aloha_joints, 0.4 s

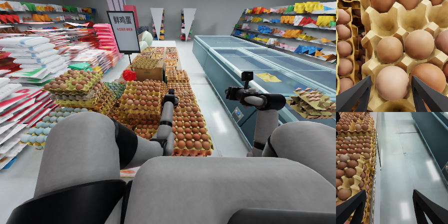R joints 7 21 27 -145 36 71 6, 546 -319 421, 91 -7 -41, -8 -100 0, 59. L joints -4 -21 -8 -91 -19 61 -1, 654 38 216, 67 -9 -74, -13 -99 0, 51. Torso joints 700. Base. Camera 62 62 738, 70 0 -72, 1 -100 1
[-0.066, -0.371, -0.134, -1.583, -0.331, 1.059, -0.022, 0.57, 0.123, 0.358, 0.477, -2.532, 0.630, 1.240, 0.106, 0.66, 0.700, 0.000, 0.000, 0.000]

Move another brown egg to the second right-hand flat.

[-0.065, -0.368, -0.189, -1.747, -0.331, 1.233, -0.022, 0.56, 0.123, 0.358, 0.477, -2.532, 0.630, 1.240, 0.106, 0.66, 0.700, 0.000, 0.000, 0.000]
